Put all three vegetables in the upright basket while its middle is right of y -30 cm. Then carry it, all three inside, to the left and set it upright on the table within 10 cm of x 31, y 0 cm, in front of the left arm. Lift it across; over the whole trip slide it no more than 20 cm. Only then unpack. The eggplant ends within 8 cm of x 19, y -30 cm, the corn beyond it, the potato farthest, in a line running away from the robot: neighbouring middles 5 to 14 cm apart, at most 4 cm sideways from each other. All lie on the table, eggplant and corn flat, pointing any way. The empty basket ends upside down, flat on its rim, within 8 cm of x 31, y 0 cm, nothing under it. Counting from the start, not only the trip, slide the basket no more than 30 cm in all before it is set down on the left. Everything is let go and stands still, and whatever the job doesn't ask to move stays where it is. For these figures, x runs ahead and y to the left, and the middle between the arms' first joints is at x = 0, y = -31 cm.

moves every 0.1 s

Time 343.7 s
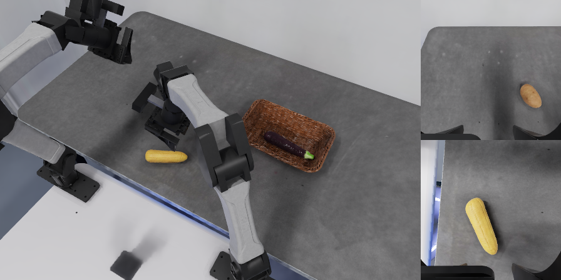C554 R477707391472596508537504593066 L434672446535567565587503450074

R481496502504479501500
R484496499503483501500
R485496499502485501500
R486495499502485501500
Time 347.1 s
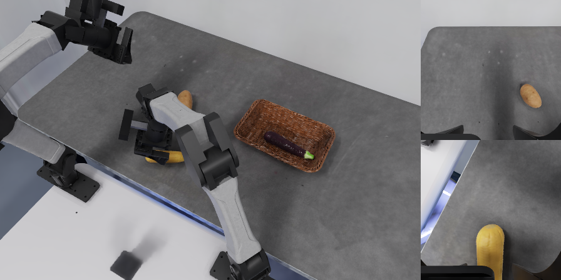C554 R464724391469595501503500600066 L434672446535567565587503450074

R497517502
R497517502
R498514501
R499511501
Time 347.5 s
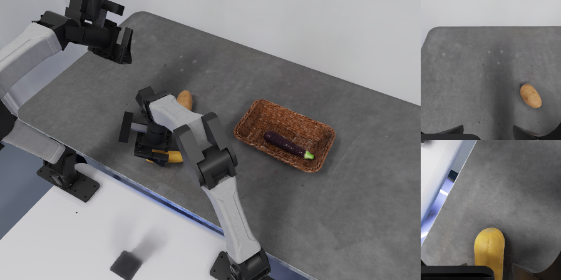C554 R464727391469595501502500600066 L434672446535567565587503450074

R500509501
R500508501
R500508500
R500508500
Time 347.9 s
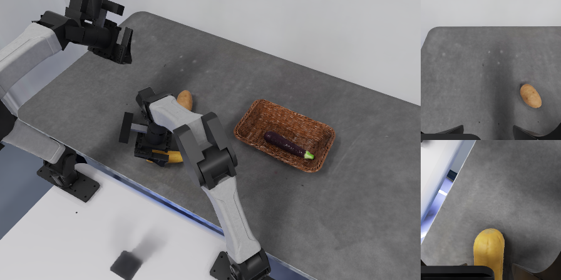C554 R464728391469595501502499600066 L434672446535567565587503450074

R500506500
R499503501
hold
hold
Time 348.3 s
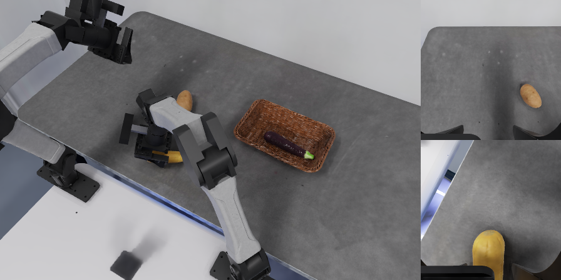C554 R463729391468595502503499600066 L434672446535567565587503450074

hold
hold
hold
hold
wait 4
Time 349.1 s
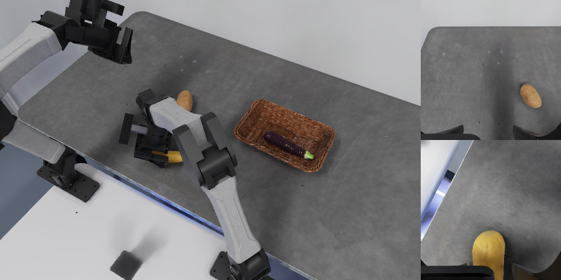C554 R463729391468595502503499600066 L434672446535567565587503450074

R502500500499500499460
R502500500499500499460
R501500500499500500460
R501499501500500500465
